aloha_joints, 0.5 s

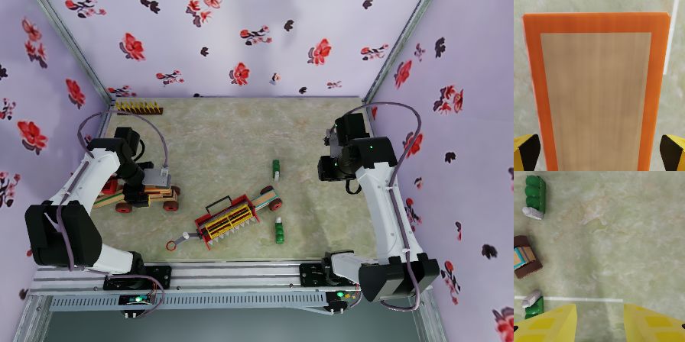R joints 5 72 80 -79 0 2, 247 -280 230, 32 2 -95, 7 -100 0, 31. L joints 0 87 66 -69 7 88, 257 284 104, 0 -11 -99, -100 -3 0, 81. Camera -121 -44 912, 48 -3 -88, -2 -100 2
[-0.009, 1.513, 1.149, -1.200, 0.114, 1.529, 0.88, 0.096, 1.257, 1.397, -1.386, 0.006, 0.030, 0.34]

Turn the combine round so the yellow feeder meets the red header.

[-0.030, 1.524, 1.113, -1.152, 0.118, 1.511, 0.88, 0.096, 1.257, 1.397, -1.386, 0.006, 0.030, 0.34]
